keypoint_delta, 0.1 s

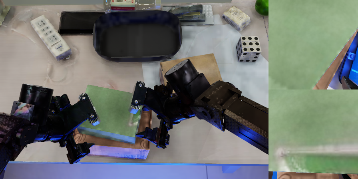R -7 704 262, -68 73 2, 19 15 97, 76. L -158 706 250, 45 84 29, 42 9 -90, 88. Camera 851, -4 89 45, 100 4 0

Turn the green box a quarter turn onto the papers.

R484490506490491511485482504 L517497498514488490525494495
